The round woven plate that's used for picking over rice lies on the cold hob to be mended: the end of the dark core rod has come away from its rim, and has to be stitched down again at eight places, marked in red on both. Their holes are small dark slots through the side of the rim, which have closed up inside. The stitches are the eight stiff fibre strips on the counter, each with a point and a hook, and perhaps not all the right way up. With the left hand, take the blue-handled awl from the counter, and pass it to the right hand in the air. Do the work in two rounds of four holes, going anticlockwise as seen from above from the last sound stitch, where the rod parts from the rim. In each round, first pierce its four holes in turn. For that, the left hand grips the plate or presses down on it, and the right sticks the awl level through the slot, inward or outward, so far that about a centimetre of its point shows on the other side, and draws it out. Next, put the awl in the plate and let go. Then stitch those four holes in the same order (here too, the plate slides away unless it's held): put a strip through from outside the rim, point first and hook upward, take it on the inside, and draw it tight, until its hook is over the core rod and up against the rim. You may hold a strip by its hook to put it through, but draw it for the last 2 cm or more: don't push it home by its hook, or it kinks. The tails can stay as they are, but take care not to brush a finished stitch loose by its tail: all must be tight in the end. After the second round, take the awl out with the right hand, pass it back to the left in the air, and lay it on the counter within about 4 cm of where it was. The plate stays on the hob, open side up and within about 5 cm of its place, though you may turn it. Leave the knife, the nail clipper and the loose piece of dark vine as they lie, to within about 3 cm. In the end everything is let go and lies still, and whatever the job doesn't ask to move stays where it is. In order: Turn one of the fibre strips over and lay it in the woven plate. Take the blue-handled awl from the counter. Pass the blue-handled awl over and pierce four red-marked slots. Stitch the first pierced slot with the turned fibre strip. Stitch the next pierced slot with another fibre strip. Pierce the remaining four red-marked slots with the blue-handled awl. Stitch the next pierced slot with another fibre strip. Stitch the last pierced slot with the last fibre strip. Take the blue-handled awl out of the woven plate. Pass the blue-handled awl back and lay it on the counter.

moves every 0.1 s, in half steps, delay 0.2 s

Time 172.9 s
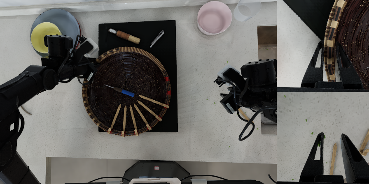C583 R556662259482597519577501564025 L445668288533588533572500430014

R556508504500514500500
R546506501500510498500
R542506501500508498500
R540506501498510500500
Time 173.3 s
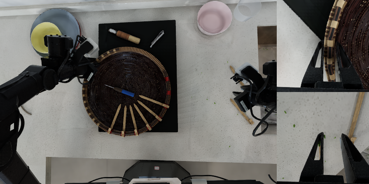C583 R568663261484596522582500558025 L445668288533588533572500430014

R534508500498508500500
R528506500498506500500
R522506498
R520504499500504500500
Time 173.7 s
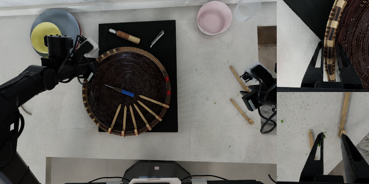C583 R574664261485596522584501554025 L445668288533588533572500430014

R518504499500506500500
R518504501
R518506497
R512504497
